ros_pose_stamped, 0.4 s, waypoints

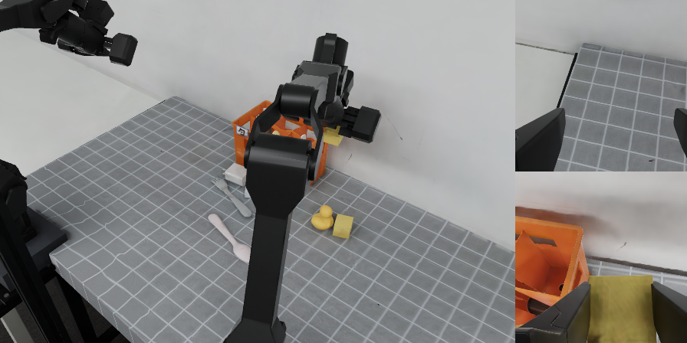R 520 -126 190, 65 13 -75, 17 -99 -3, 27. L 379 370 259, 72 13 -68, 19 -98 1, 60. Camera -232 -491 737, 62 47 -63, 60 -80 0
right_pose: {position: {x: 0.5201, y: -0.1258, z: 0.1900}, orientation: {x: -0.931, y: -0.073, z: -0.354, w: 0.044}}
right_gripper: {position: 0.0272}
left_pose: {position: {x: 0.3789, y: 0.3704, z: 0.2595}, orientation: {x: -0.913, y: -0.087, z: -0.398, w: 0.035}}
left_gripper: {position: 0.0602}

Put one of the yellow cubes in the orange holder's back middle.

right_pose: {position: {x: 0.5507, y: -0.0195, z: 0.2000}, orientation: {x: -0.917, y: -0.055, z: -0.390, w: 0.066}}
right_gripper: {position: 0.0000}
left_pose: {position: {x: 0.3791, y: 0.3702, z: 0.2596}, orientation: {x: -0.912, y: -0.087, z: -0.398, w: 0.034}}
left_gripper: {position: 0.0603}
